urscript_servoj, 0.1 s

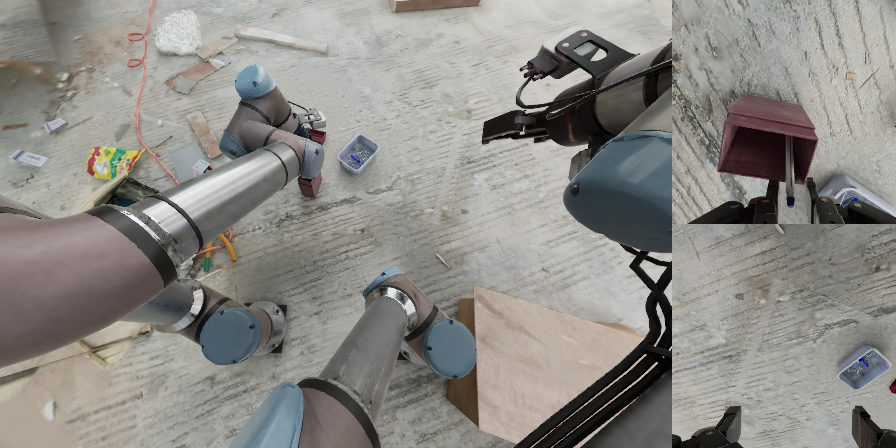R joints 45 -126 110 -95 -70 -41, 378 -298 429, 49 -1 -87, -2 100 -2, 87. L joints 68 -81 114 -133 -105 69, 524 104 141, 7 -31 -95, 100 -2 7, 24. Camera 79 -3 754, 34 4 -94, 5 -100 -2
servoj([0.7937, -2.2064, 1.9186, -1.6621, -1.2246, -0.7207]) # right
rq_move(1) # right
servoj([1.1913, -1.4215, 1.9953, -2.3270, -1.8289, 1.2120]) # left
rq_move(186) # left

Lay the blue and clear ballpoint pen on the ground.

servoj([1.1890, -1.4133, 2.0020, -2.3381, -1.8292, 1.2149]) # left
